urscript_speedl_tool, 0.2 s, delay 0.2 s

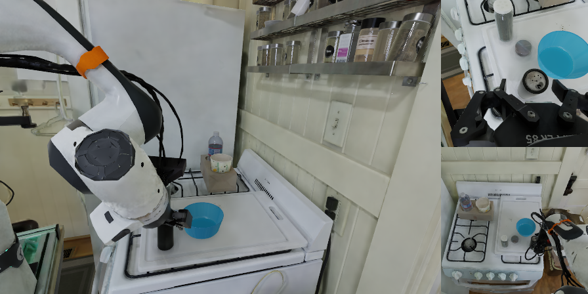R -118 370 474, 5 77 63, 100 0 -8, 82. Camera 498, 2 32 95, 100 -6 0

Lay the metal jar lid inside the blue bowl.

speedl(in_tool([0.103, 0.007, -0.026, 0.35, -0.47, -0.60]), a=5)
rq_move(6)
